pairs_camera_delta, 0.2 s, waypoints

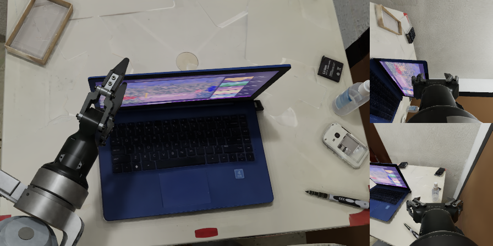R 399 10 803, -38 -56 73, 92 -29 26, 102. L -93 -75 656, 40 -84 38, 16 -34 -93, 81. Camera 858, 15 -30 -94

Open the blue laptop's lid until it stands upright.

L: position x=-4 y=-26 z=+7 rotation rx=+0.2 ry=+0.0 rz=+0.0 grip=-1
